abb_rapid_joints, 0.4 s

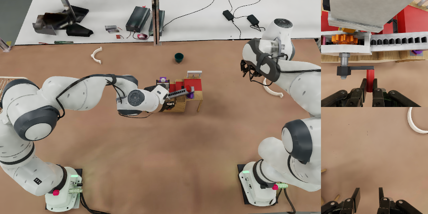R joints -44 -18 45 -132 15 118 17, 472 -482 286, 0 0 -100, -40 -92 0, 36. L joints -36 21 -21 -124 41 171 -93, 351 -56 171, 29 -42 -86, -4 -90 43, 14. Camera -157 -10 1206, 44 0 -90, -2 -100 -1
T_ROB_R: MoveAbsJ [-43.5,-17.6,45.1,-132.2,15.1,118.4,16.9], vmax, fine, tool0;
T_ROB_R: g_MoveTo 36.1;
T_ROB_L: MoveAbsJ [-36.2,20.6,-21.1,-124.2,41.4,171.4,-93.4], vmax, fine, tool0;
T_ROB_L: g_MoveTo 14.2;

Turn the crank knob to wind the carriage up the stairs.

T_ROB_R: g_MoveTo 35.7;
T_ROB_L: MoveAbsJ [-33.6,19.5,-23.5,-125.6,38.0,168.6,-91.9], vmax, fine, tool0;
T_ROB_L: g_MoveTo 0.0;
